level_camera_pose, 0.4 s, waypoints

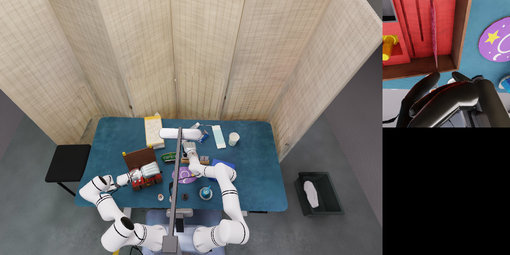R -26 1300 659, -59 80 -11, -11 5 99, 1, tips -18 106 102, -40 111 133, -43 79 93, -54 79 74, -68 84 61. L -202 1303 511, 32 92 -22, 90 -22 37, 16, tips 28 98 114, 53 114 133, 49 78 87, 63 78 74, 72 83 55. Camera 1402, 2 83 56, 100 -2 0
R493825415441580489489505599001t500500500i500500500m500500500r500500500l500500500 L449826378532592478590478537016t500500500i500500500m500500500r500500500l500500500

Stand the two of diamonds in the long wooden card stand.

R493825415441580489489506599000 L448829377531592477591478535013
